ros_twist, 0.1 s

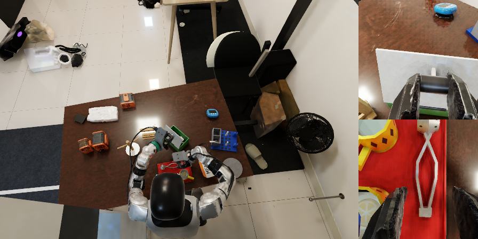R 247 -22 53, -12 65 -75, 99 13 -4, 45. L 372 18 152, 64 -65 -41, -71 -71 0, 28. Camera -32 -31 1135, 46 0 -89, -3 -100 -1

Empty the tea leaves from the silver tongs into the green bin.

right_twist: {linear: {x: 0.002, y: -0.004, z: -0.002}, angular: {x: 0.00, y: 0.00, z: 0.00}}
right_gripper: {position: 0.045}
left_twist: {linear: {x: 0.000, y: 0.000, z: 0.000}, angular: {x: 0.00, y: 0.00, z: 0.00}}
left_gripper: {position: 0.022}
